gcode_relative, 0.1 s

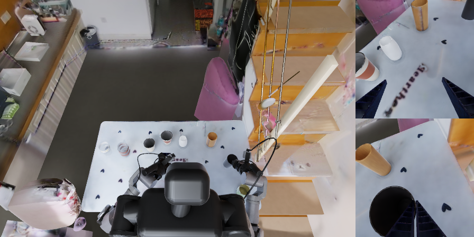R 378 -377 136, 73 5 -68, -15 -96 -23, 6. L 379 39 143, 60 -58 -55, -76 -63 -17, 103. Camera -125 -9 1427, 54 2 -84, 0 -100 -2

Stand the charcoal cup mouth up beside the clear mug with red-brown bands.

T1 G91 G1 X4.6 Y26.7 Z-1.0 A1.0 B-0.5 C1.7 S0.0
T2 G91 G1 X-1.6 Y-19.8 Z0.5 A0.7 B0.6 C-3.1 S103.4
